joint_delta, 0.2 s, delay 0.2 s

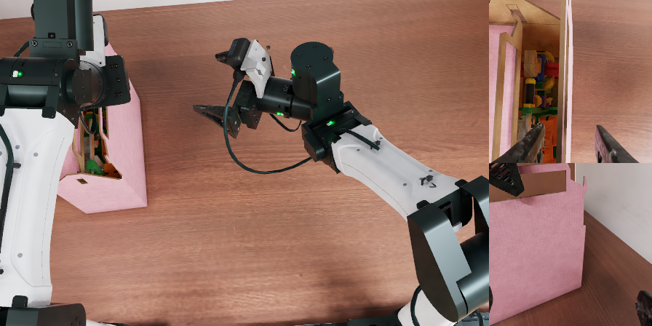R joints 23 102 63 25 -42 -9, 410 57 248, 38 90 -19, 92 -39 -2, 96. L joints -6 94 100 -65 -6 -9, 402 222 284, 50 5 -86, 7 -100 -1, 30. Camera 38 20 909, 33 -1 -94, -7 -100 -1

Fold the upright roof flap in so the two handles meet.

R500500500500500500501 L507487502498515501499
